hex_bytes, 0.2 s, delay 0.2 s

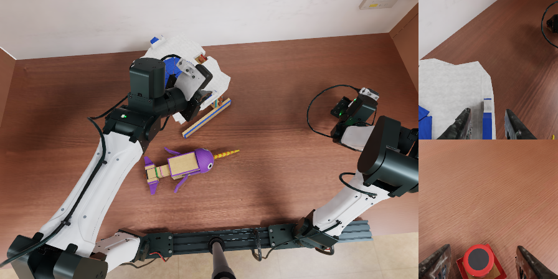R 527 750 397, 51 49 71, 81 0 -58, 50. L -13 512 312, 67 49 56, 63 2 -77, 24. Camera 786, 0 95 32, 100 0 0

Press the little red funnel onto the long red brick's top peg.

8008008008097F87FDE597F97FD80580B7F77F6BF8
